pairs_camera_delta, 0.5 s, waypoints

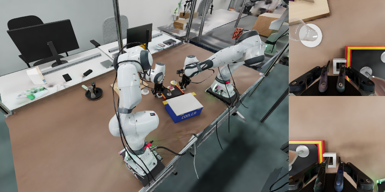R 406 -88 1444, 0 73 69, 92 -27 28, 34. L 129 -5 1367, -1 72 70, 92 -26 28, 34. Camera 964, 0 -72 -70

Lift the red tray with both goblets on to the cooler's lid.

R: position x=+0 y=-1 z=+1 rotation rx=+0.4 ry=+0.0 rz=+0.0 grip=-34 | L: position x=-1 y=-1 z=-2 rotation rx=-0.1 ry=+0.1 rz=-0.1 grip=-34
